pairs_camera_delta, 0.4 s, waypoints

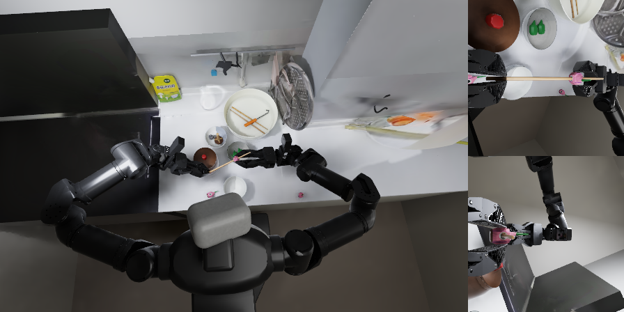R 15 14 1025, -99 6 -13, -13 -77 62, 26. L -119 71 1063, 81 29 52, 13 77 -63, 6. Camera 1219, -1 -29 -96

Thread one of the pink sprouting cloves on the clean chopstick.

R: position x=-54 y=+30 z=+21 rotation rx=-0.6 ry=-0.2 rz=-0.6 grip=-26 | L: position x=+0 y=+0 z=+0 grip=-6
